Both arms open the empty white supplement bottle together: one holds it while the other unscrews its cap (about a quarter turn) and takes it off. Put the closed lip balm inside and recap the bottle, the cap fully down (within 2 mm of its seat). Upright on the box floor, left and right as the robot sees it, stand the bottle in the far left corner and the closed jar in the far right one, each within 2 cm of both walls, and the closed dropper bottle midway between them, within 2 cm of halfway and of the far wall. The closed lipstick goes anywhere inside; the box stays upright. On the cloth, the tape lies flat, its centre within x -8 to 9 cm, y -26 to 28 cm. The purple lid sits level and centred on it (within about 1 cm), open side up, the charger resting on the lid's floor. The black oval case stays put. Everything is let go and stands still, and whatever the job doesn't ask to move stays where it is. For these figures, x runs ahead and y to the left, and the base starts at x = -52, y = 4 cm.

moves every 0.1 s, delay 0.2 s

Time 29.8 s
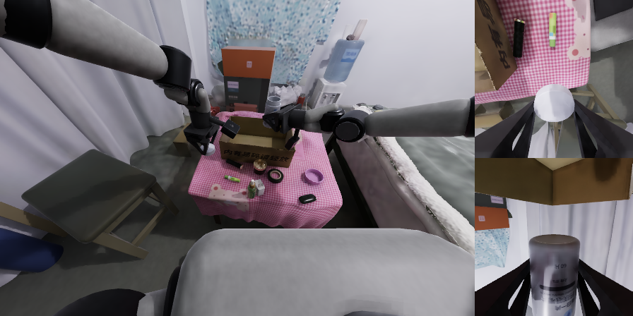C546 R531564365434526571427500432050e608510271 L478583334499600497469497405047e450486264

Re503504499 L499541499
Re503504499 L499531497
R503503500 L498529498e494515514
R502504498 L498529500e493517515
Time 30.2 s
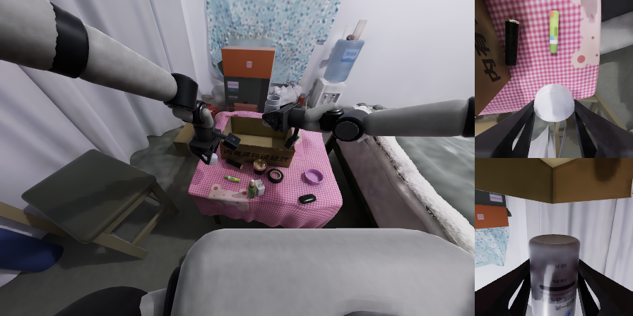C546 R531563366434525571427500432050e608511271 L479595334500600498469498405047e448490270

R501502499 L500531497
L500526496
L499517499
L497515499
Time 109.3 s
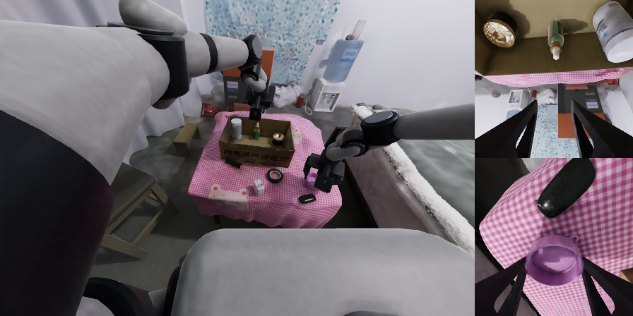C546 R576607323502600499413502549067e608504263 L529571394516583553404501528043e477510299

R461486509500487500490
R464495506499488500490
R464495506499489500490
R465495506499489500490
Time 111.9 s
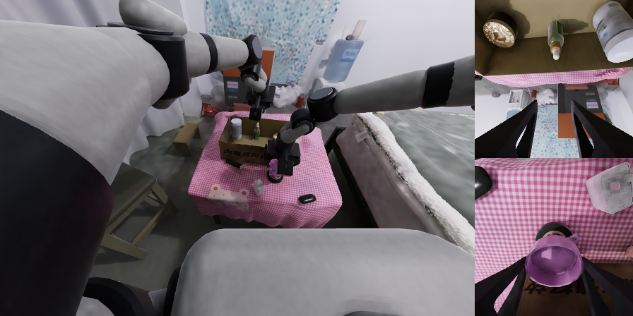C546 R541600332501600500402501518067e597506281 L529571394516583553404501528043e477510299

R499508498500499500490
R499516496
R499518496
R500517496
R499512498
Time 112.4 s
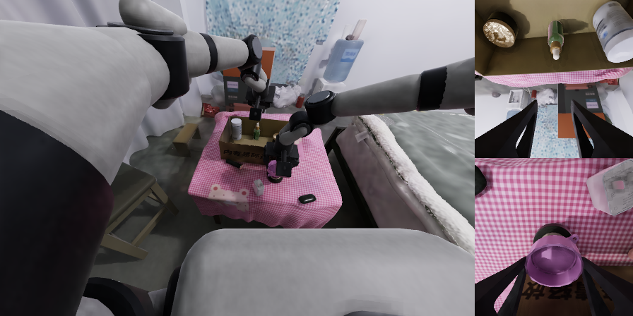C546 R541604331501600500402501518067e596507282 L529571394516583553404501528043e477510299

R500508499
R501505499501500500514
R501503500501500500514
R501502499500500500513
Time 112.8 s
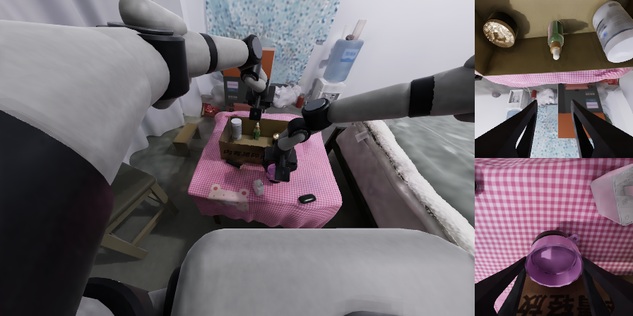C546 R541607331501600500402501518067e596509283 L529571394516583553404501528043e477510299

hold
R499501498
R499501498
R500501498
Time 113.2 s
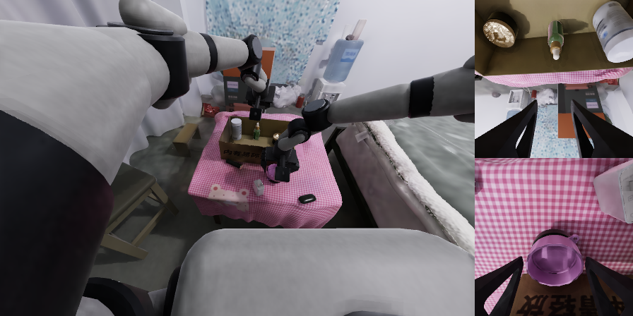C546 R541607332501600500402501518079e596509283 L529571394516583553404501528043e476509299

R501491498 L498499495500497499500
R501480499 L495498491500494498500
R507468500 L491497487500490497500
R513463500 L487497487499488497500
R515463501 L488496486499488498500
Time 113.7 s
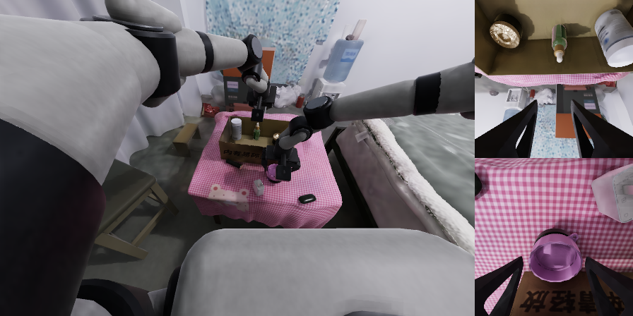C546 R542603331501600500402501518079e597506281 L529571390515583554402504521043e472508298

R522469498 L489496486500488498496
R528474495 L490496484499488497500
R534477495 L489496483499488497500
R523484497 L491497490500492498500
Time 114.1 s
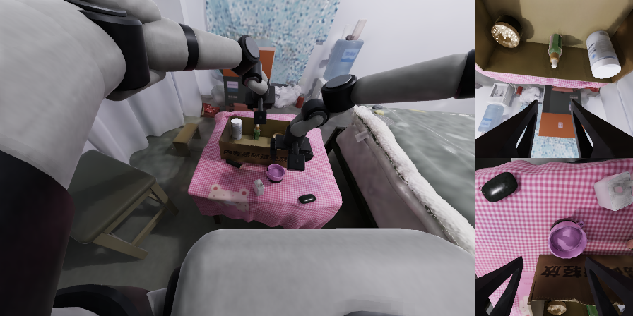C546 R549591330501600500402501517079e600501273 L525569384509583555400508504039e466504294

R525489497 L491498489499492498500
R531491494 L490498486499488497500
R539490494 L489497482499487497500
R527493497 L493498489499492498500
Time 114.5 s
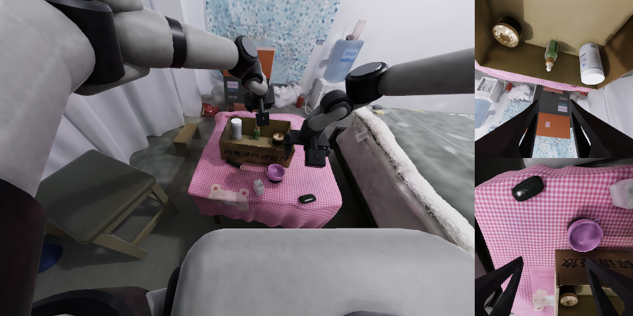C546 R559586327500600499401501517079e604499267 L522568379505583555401512490039e461501291

R523494497 L490497486499489498500
R526494495 L486497479499483496500
R522495497 L485495471498482495494
R511497500 L484494471499481495494
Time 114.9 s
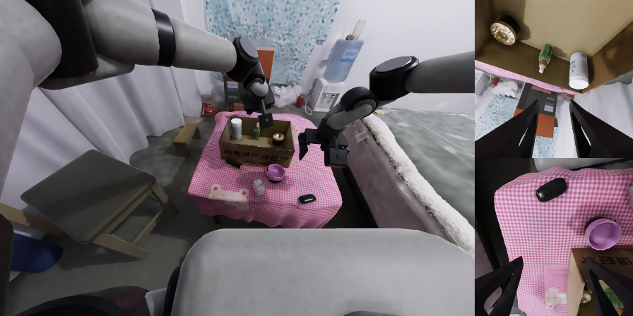C546 R569584326500600499401501517079e606498261 L519567372499584554405516473039e457497286

R501498500 L483495471499480495495
R500498500 L484496469498481495500
L484495469498481495500
L483495469498481496500
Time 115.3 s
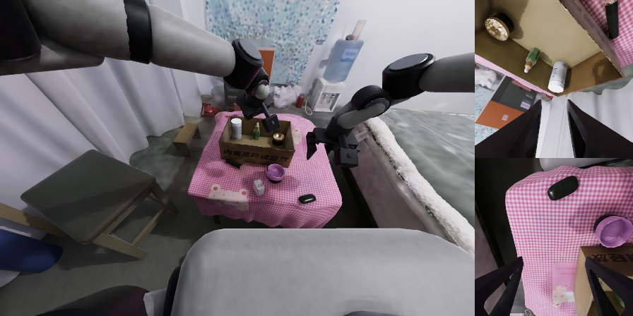C546 R572584326501600500402501518079e607498259 L514565360491585552417523449032e453493279

L484495468498481496500
L484495467498480495500
L485507469498481495500
L485519471498483496500
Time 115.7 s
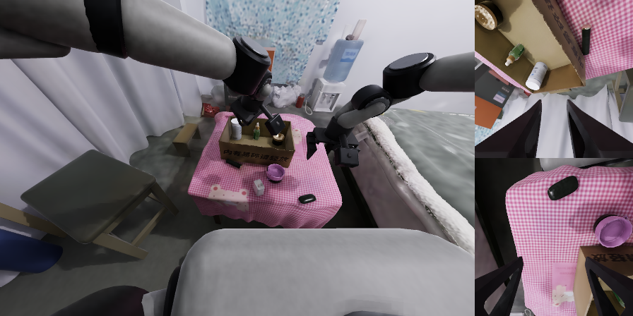C546 R572584326501600500402501518079e607498259 L508562348484587546436527428032e451490274

L491517482499491498500
L498522493
L499532500
L499544497
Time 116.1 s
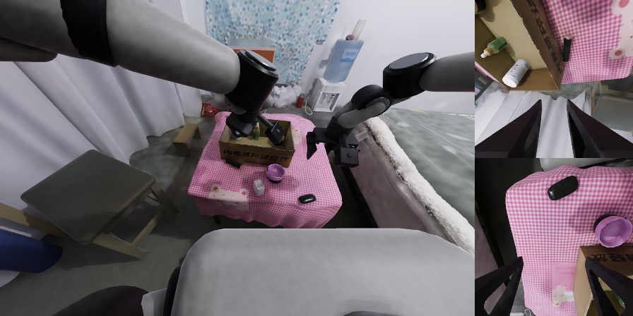C546 R572584326501600500402501518079e607498259 L504567341480587544449529419032e450490274

L501529498
L501527501
L500532503
L500539500
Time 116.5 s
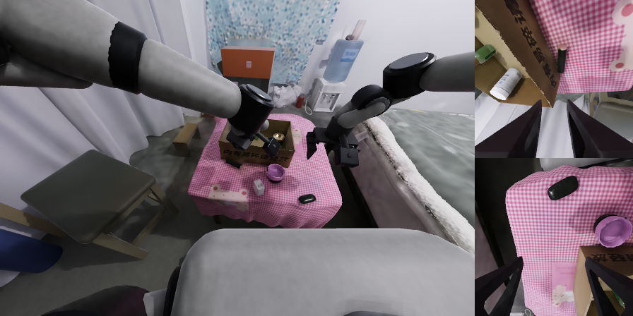C546 R572584326501600500402501518079e607498259 L504579341480588544449529419032e451496280

L501529499
L502521502
L501519504
L500520502
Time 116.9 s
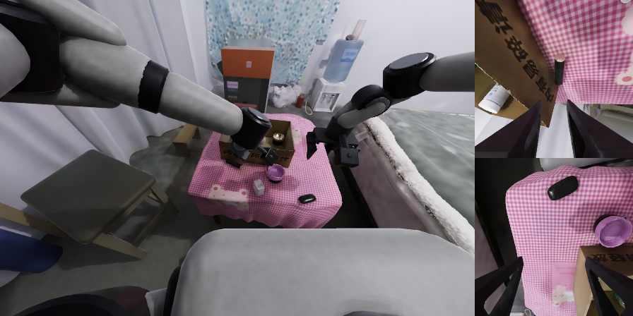C546 R572584326501600500402501518079e607498259 L504590341480588543449528419032e452502285

L500516501
L500513501
L500510501
L500509501
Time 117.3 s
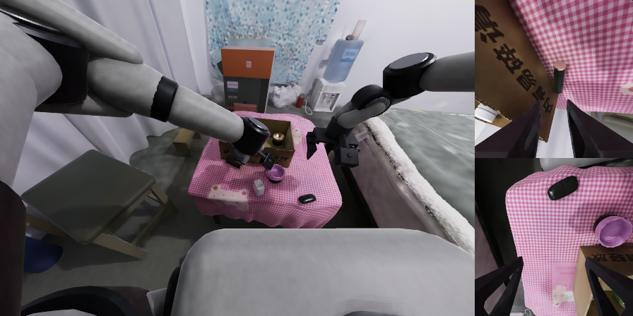C546 R572584326501600500402501518079e607498259 L504596342480588543449528419032e453505288

L500509501
L500509502
L500509501
L500507501
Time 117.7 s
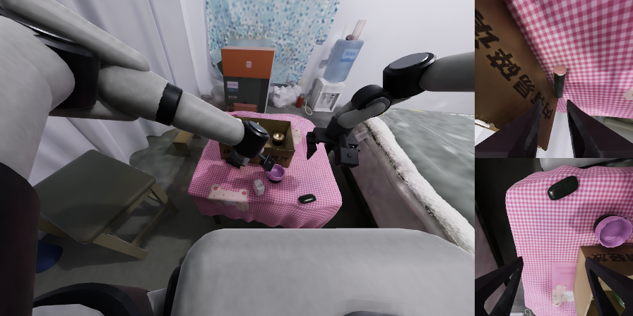C546 R572584326501600500402501518079e607498259 L505599343480588543449528419032e453507290

L500505500
L499503500
L499502500
L499502500
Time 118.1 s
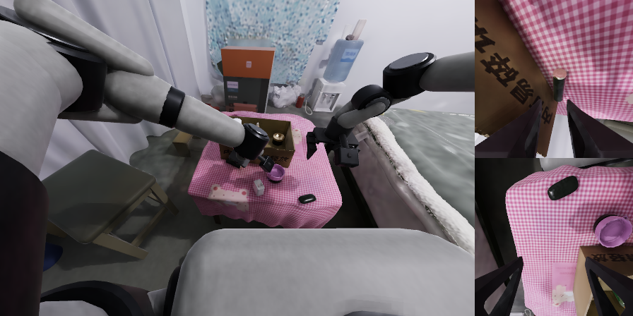C546 R572584326501600500402501518079e607498259 L505600343480588543449528419032e454508290

hold
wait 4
L501507501499498499500
L502514502499496497500
L503520501499497497500
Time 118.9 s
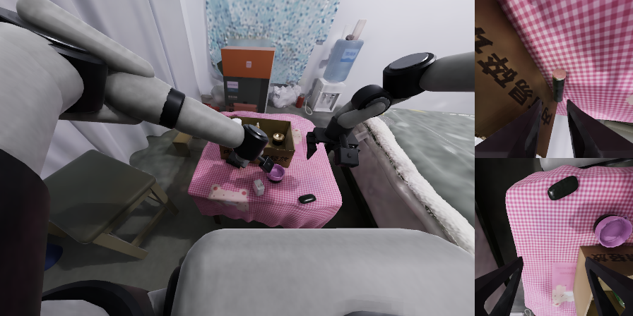C546 R572584326501600500402501518079e607498259 L504602344480588543449528418032e454510291

L504522500499498497500
L503518499
L502512499
L502506500
